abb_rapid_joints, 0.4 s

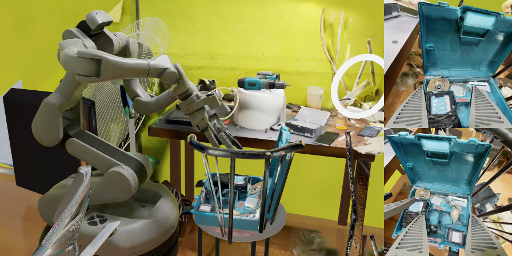R joints 48 -56 -104 -115 133 -34 -51, 592 -114 286, 51 16 -85, 30 -95 0, 95. L joints 41 2 11 -117 -60 67 57, 618 76 201, 73 -11 -68, 3 -98 20, 102. Camera 1015 -1608 932, -32 88 -34, 94 34 0
T_ROB_R: MoveAbsJ [48.2,-56.3,-104.1,-115.0,132.5,-34.2,-50.7], vmax, fine, tool0;
T_ROB_R: g_MoveTo 95.2;
T_ROB_L: MoveAbsJ [41.4,1.8,11.3,-117.2,-60.0,67.0,56.9], vmax, fine, tool0;
T_ROB_L: g_MoveTo 102.2;

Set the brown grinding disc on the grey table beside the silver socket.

T_ROB_R: g_MoveTo 96.2;
T_ROB_L: MoveAbsJ [32.7,1.5,16.0,-102.6,-53.2,67.5,54.0], vmax, fine, tool0;
T_ROB_L: g_MoveTo 102.1;
